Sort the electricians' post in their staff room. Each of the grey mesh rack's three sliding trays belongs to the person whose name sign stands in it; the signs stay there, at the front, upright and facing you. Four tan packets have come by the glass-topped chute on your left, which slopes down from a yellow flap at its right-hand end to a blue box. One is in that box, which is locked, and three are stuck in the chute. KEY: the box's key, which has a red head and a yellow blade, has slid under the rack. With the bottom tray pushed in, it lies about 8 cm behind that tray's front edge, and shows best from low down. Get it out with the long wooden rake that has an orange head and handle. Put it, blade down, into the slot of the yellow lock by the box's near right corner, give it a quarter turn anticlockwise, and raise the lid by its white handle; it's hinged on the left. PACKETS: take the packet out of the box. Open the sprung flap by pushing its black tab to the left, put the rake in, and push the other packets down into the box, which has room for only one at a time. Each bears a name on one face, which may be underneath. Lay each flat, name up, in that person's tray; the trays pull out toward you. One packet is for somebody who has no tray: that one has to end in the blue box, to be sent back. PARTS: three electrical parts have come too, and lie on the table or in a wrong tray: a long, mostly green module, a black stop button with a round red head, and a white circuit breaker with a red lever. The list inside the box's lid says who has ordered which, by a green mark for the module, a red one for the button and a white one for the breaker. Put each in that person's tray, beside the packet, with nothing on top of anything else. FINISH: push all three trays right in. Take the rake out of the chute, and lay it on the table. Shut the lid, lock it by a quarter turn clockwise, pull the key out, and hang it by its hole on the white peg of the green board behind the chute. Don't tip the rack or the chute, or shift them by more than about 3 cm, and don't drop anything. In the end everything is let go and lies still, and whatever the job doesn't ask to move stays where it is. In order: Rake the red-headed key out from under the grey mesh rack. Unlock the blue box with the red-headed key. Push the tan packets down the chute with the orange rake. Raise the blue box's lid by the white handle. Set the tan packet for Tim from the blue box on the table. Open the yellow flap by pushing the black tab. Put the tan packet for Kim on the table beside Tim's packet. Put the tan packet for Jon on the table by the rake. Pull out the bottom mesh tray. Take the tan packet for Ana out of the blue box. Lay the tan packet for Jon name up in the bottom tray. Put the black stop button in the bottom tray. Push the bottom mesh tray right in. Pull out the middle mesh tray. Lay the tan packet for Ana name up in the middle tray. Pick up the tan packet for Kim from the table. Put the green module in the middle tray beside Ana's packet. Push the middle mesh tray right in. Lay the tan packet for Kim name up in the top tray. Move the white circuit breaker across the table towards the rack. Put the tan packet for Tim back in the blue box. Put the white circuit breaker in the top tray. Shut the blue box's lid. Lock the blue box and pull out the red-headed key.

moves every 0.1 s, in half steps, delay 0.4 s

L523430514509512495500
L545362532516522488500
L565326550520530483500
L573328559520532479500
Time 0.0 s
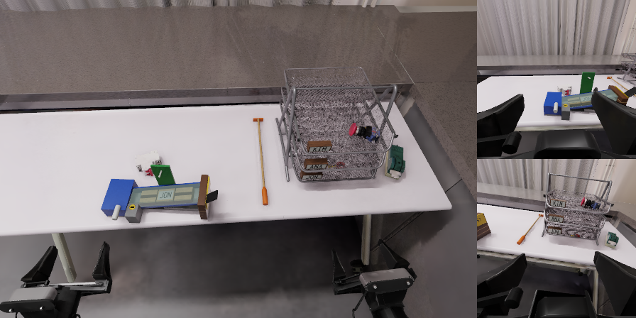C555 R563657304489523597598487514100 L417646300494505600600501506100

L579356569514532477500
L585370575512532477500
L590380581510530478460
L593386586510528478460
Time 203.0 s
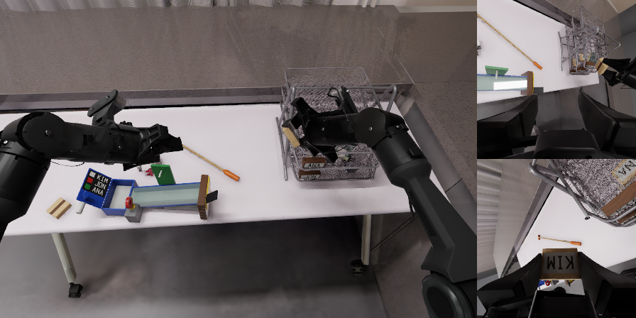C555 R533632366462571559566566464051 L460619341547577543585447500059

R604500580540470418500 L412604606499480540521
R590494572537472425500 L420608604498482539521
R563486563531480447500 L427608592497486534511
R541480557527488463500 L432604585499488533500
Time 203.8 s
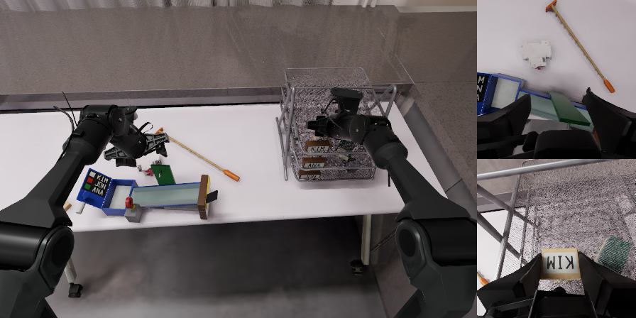C555 R561654389493572569600508502051 L437663366506597525596487525080

R515498517513498490500 L462508534513500518500
R513504511510500489500 L471484529516502516500
R515500505508500490500 L476466526517502513500
R513498502505500492500 L478462525519504512500
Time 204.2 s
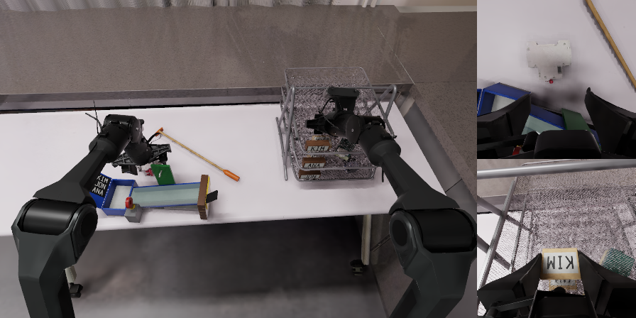C555 R561654394494568573600505504051 L432681370497599517596498529080

R512498500505498492500 L477462523517504513500
R512498500504498491500 L477464523517504513500
R512498500504498491517 L481466518515504510500
R512498500502500492517 L487472513511502507500
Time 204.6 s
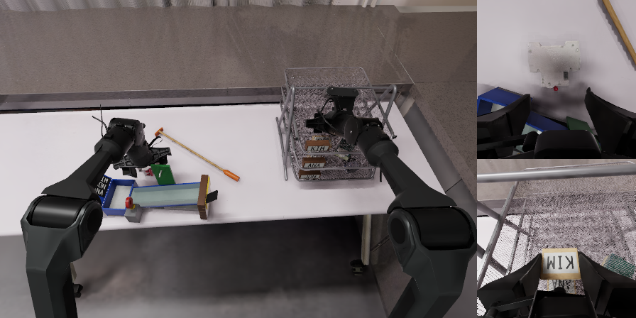C555 R562655396495565575600504504051 L431684371496599516595499530080

R512492500505500492510 L491486505505502504500
R513488499505500492500 L496496500
R514488501505500492500
R513488499504500495500
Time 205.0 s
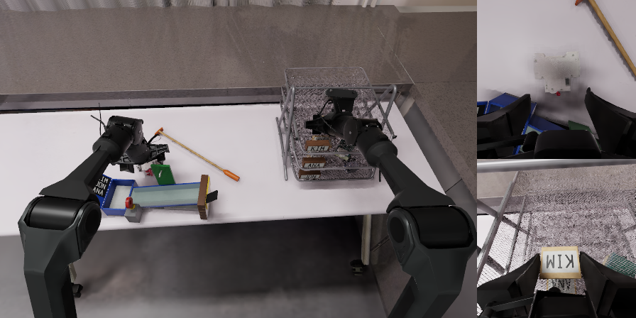C555 R561656396494566575600503505066 L429680374492597523596501529080

R512488500
R509488499
R506490499
R502490499
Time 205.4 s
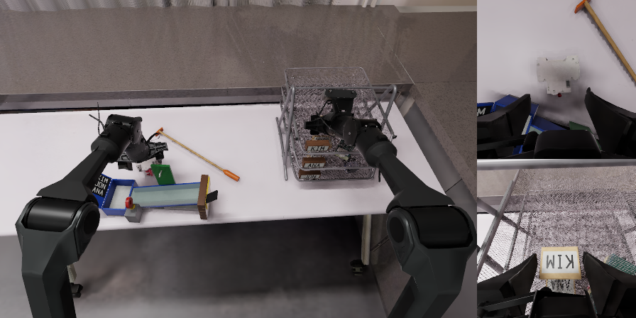C555 R562656396495566575600501505067 L429679374491597523596502529080

R500490500
R498490501
R498490501
R498492501
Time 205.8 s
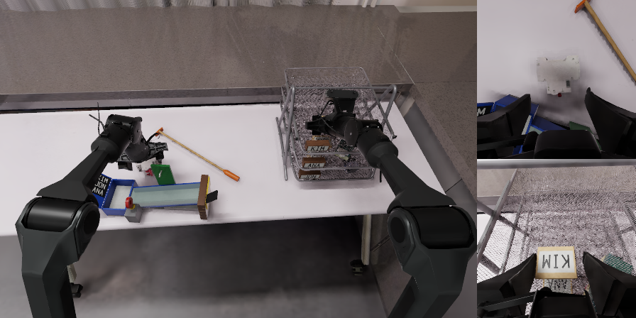C555 R563656396496566575600501504067 L429679374491597523596502529080

R498492501
R498492501
R498492501
R497494502
R497494502
R497494502
R497494502
R498494501
R498494501
R498494501
R498494501
R498494501
R498496501
R499496503
R499496503
R498498501
R499472487 L500526500500496500492
R500446472 L503550501500492500492
R499428459 L504564502500492500490
R502422452 L503566505500492500494
R502436457 L505554509
R505450465 L505544509
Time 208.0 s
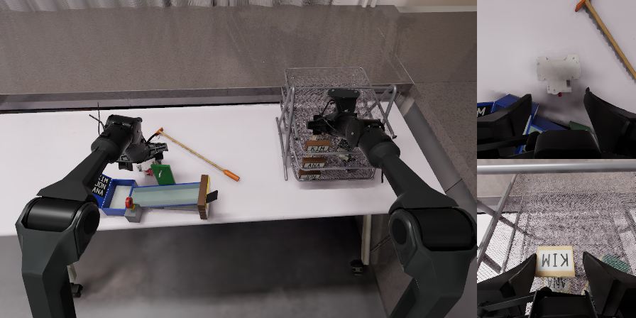C555 R563652394496565576600501505067 L428681373491597523595502530073

R505474481 L505528509
R507494491 L506516506
R506506499 L507508503
R505508501 L507504503
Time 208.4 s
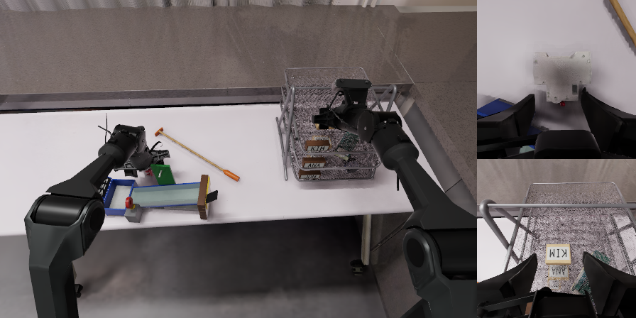C555 R563639387495565576600501506067 L428690374490597522595503533068

R505510501 L505502504
R505510501 L505502504
R505510501 L504502502502500499492
R505508501 L503502501502500499492
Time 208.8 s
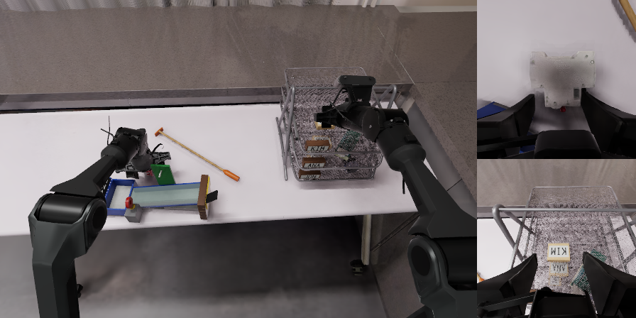C555 R563637386495565576600501506067 L428692374490597521594503533068

R504508502 L502502499502500499485
R503508501 L502502499500500500485
R501506502 L502500499500500500485
R501506502 L500498500500500500485
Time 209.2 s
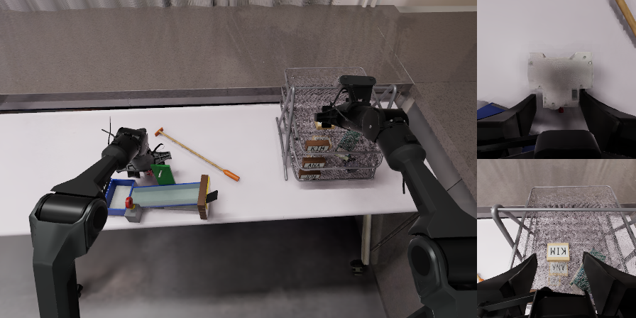C555 R563637386496565576600501505067 L429692375490597523594502533061

R501506502 L497498499500498500485
R499504503 L497498499500500500492
L497498499500500500492
L497498499500500500492
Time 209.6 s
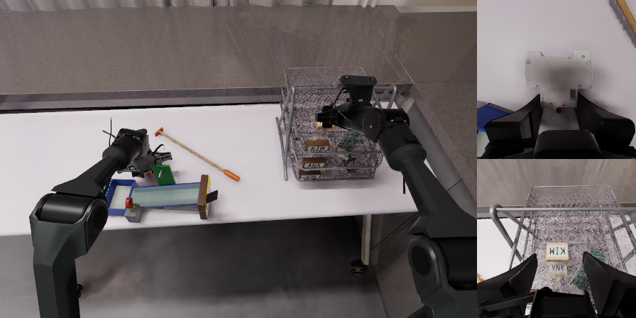C555 R564637386496565576600501505067 L429692375490597523594502533044

hold
hold
hold
hold
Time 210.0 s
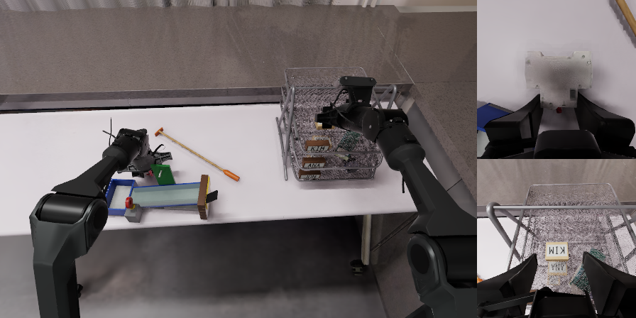C555 R564638386496565575600501505067 L429692375490597523594502533044

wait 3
L502466503503500501490
L503432505
L513400499504502500490
L525374499509506499490
L561364494516516495490
L592368487519526496490
L619378480520534495490
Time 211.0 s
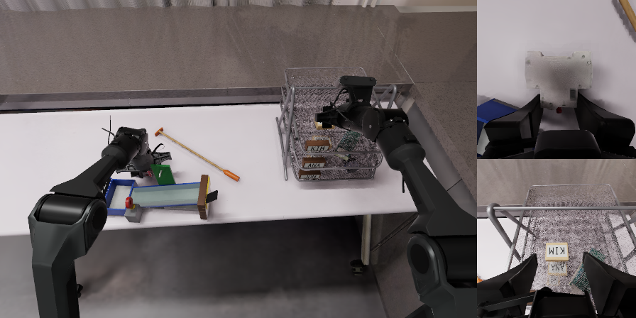C555 R564638386496565576600501505067 L429688373489597520594504533044

L630386476522536494490
L641408472518540494490
L647428468515542494490
L655456463511544496490
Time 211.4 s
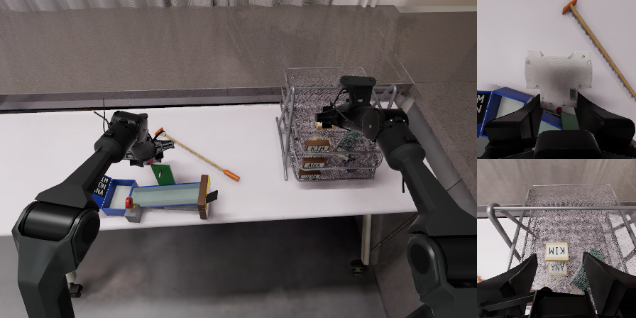C555 R564638386496565576600501505067 L439668370493596528597501523044

L660470463510546497490
L660482460509544495490
L660490460507544496490
L655520459503542498490
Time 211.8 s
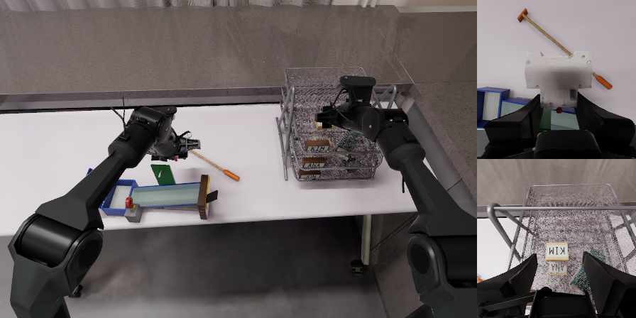C555 R564638386496565576600501505067 L462658364502594533600498501044

L650544459500540500490
L634566462497536502490
L623578468496532505490
L602580472496526505490
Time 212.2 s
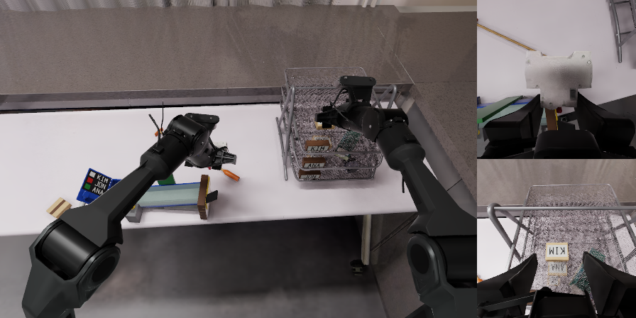C555 R564638386496565576600501505067 L486658355510594533597498476044

L589576473496522505490
L565566480497516502490
L548556487500512500490
L531542498502506496490
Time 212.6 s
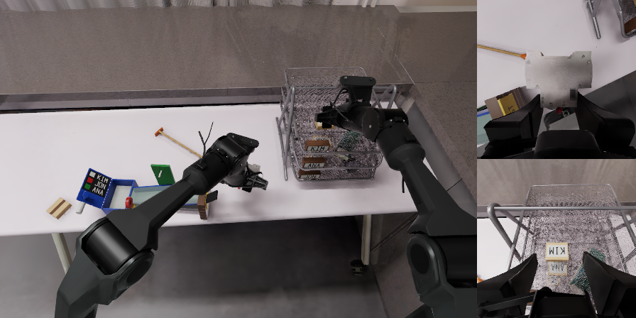C555 R564638386496565576600501505067 L504673347510596525591502459044

L523534503504504495490
L516530504504502495490
L517528506504502495490
L517520506504502495490
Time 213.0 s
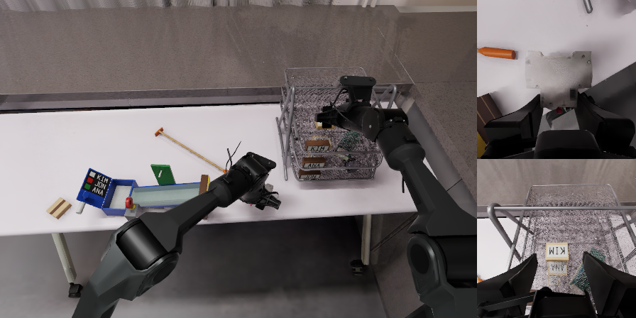C555 R564638386496565576600501505067 L510686343507598521588503452044

L519514508506502494490
L517504506506502494490
L515498505504502495490
L513498502
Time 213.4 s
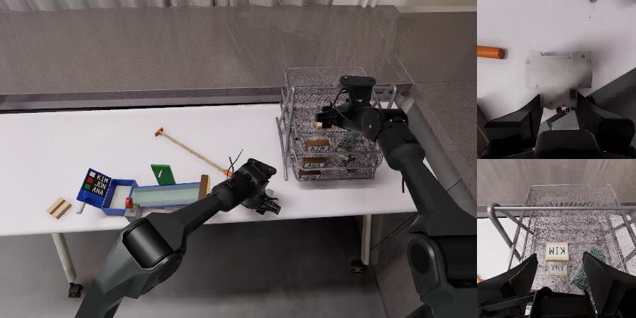C555 R564638386496565576600501505067 L511692343507598520588503452044

L511496503
L511496503502500496518
L511498503502500496518
L510498501502502496512
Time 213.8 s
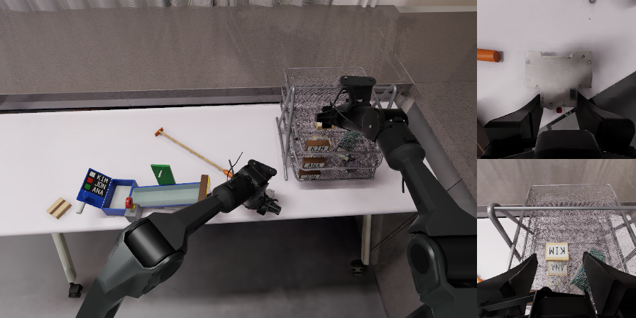C555 R564638386496565576600501505067 L511692344509597522588503452044

L507498500
L504498500
hold
hold
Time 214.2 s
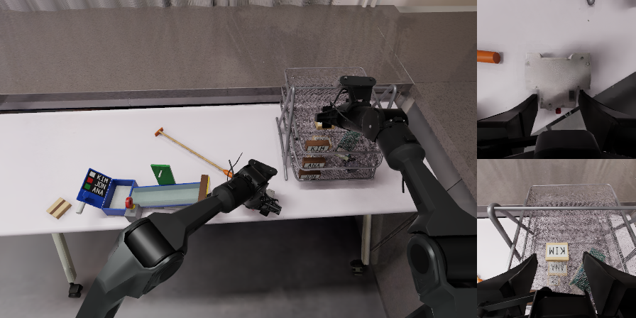C555 R564638386496565576600501505067 L512692344510597523587502451060

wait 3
L501470497
L501440497
L495408491503500498500
L488386488
L461382498507498496500
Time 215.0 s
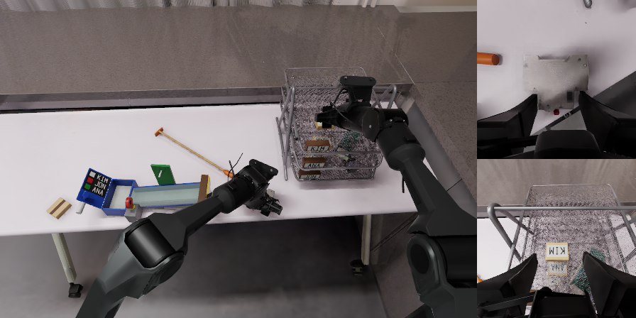C555 R564638386496565576600501505067 L513692345511597523587502451060

L436386510507498496500
R500498500 L408394522510500497500
R500494500502500499500 L386402531510498497500
R462496488492502507500 L376410530511498498500
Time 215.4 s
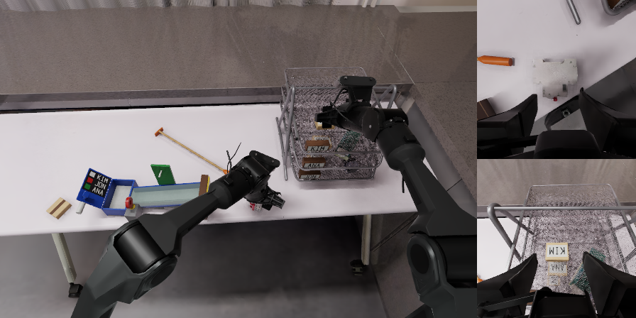C555 R564638386496565576600501505067 L512676344513596525587501451060

R423498476485502514500 L374414526512498497500
R387504451473506521500 L368426525512498500500
R371510432465512523500 L365438527511498503500
R374530414458522520500 L359460528509498507500
